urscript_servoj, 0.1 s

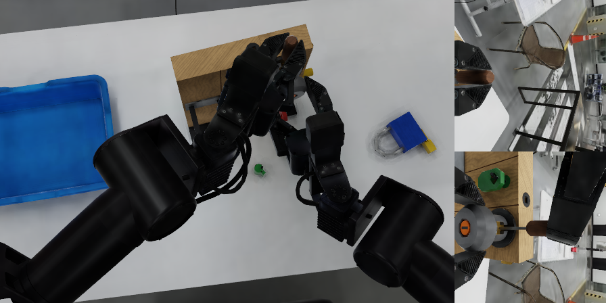R joints -10 -30 39 -109 -40 23 -37, 531 -100 265, 90 12 -42, 14 -99 1, 60. L joints -40 23 -52 -106 53 39 25, 560 -94 377, 72 -55 -42, -60 -80 1, 19. Camera 233 38 1178, 22 -2 -98, -11 -99 0
servoj([-0.1686, -0.5181, 0.6741, -1.9098, -0.6914, 0.4015, -0.6506]) # right
rq_move(107) # right
servoj([-0.6946, 0.4024, -0.9053, -1.8450, 0.9281, 0.6847, 0.4446]) # left
rq_move(209) # left

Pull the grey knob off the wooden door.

servoj([-0.1565, -0.5240, 0.6745, -1.9192, -0.6891, 0.3921, -0.6516]) # right
rq_move(210) # right
rq_move(255) # left
